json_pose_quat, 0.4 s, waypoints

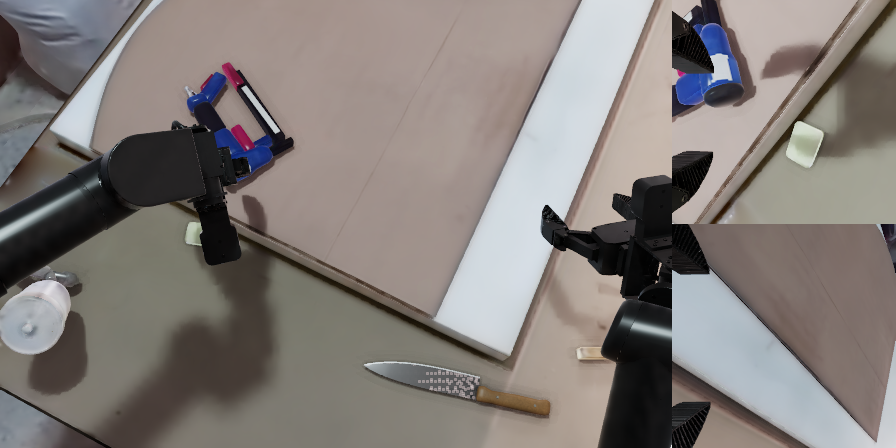R 579 -328 154, 76 22 -61, 27 -96 -2, 105. L 584 255 139, 38 18 -90, -34 94 5, 70. Camera 155 15 1042, 37 3 -93, 9 -100 0
{"right": {"position": [0.579, -0.328, 0.154], "rotation": [0.067, -0.890, -0.116, -0.437], "gripper": 0.105}, "left": {"position": [0.584, 0.255, 0.139], "rotation": [0.210, -0.163, 0.962, 0.060], "gripper": 0.070}}

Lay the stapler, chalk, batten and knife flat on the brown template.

{"left": {"position": [0.525, 0.283, 0.055], "rotation": [0.136, 0.004, 0.991, -0.001], "gripper": 0.069}}
